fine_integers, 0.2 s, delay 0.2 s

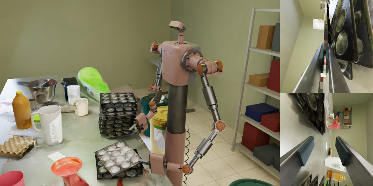R 445 122 127, 85 47 -24, 25 5 97, 42. L 492 448 98, 72 -69 -9, -15 -3 -99, 3. Camera 949 1675 1035, -32 -88 -34, -94 35 0
44522,12235,12746,11288,17697,14431,4247,49159,44806,9812,-9120,18135,-17558,295

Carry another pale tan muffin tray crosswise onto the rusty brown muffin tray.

46128,12965,12372,11283,17672,14500,4220,44993,42594,11351,-9979,18535,-17588,0
